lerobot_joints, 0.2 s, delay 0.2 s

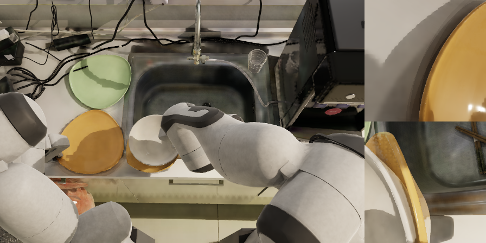R joints 33 0 12 -155 99 161 5, 304 30 341, 10 54 -84, -15 -82 -55, 10. L joints 32 19 7 -150 -58 149 113, 295 464 230, 18 -38 -91, 40 -82 42, 10. Camera -27 3 1343, 38 2 -92, 2 -100 -1
{"right_j1.pos": 33.0, "right_j2.pos": -0.3, "right_j3.pos": 12.0, "right_j4.pos": -155.1, "right_j5.pos": 99.0, "right_j6.pos": 161.3, "right_j7.pos": 5.5, "right_grip.pos": 12, "left_j1.pos": 31.6, "left_j2.pos": 19.1, "left_j3.pos": 6.9, "left_j4.pos": -149.8, "left_j5.pos": -58.4, "left_j6.pos": 148.8, "left_j7.pos": 113.3, "left_grip.pos": 13}

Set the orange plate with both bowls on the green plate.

{"right_j1.pos": 33.0, "right_j2.pos": -0.3, "right_j3.pos": 12.0, "right_j4.pos": -155.1, "right_j5.pos": 99.0, "right_j6.pos": 161.3, "right_j7.pos": 5.5, "right_grip.pos": 0, "left_j1.pos": 32.9, "left_j2.pos": 20.4, "left_j3.pos": 6.8, "left_j4.pos": -148.1, "left_j5.pos": -58.8, "left_j6.pos": 147.0, "left_j7.pos": 114.8, "left_grip.pos": 0}
